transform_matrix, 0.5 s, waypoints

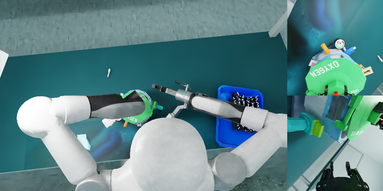R 459 -45 196, 54 73 -41, -16 57 80, 34. L 360 76 205, 25 -2 -97, 82 53 20, 42. Camera 8 51 1260, 36 -2 -93, -9 -100 -1
right matrix: -0.824 -0.159 0.544 0.459 0.373 0.572 0.730 -0.045 -0.427 0.805 -0.412 0.196; gripper: 0.034
left matrix: -0.513 0.822 0.245 0.360 0.845 0.534 -0.023 0.076 -0.150 0.196 -0.969 0.205; gripper: 0.042

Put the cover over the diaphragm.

right matrix: -0.824 -0.158 0.544 0.460 0.373 0.572 0.730 -0.045 -0.427 0.805 -0.412 0.196; gripper: 0.035
left matrix: -0.510 0.825 0.244 0.370 0.847 0.531 -0.024 0.070 -0.149 0.194 -0.969 0.205; gripper: 0.000
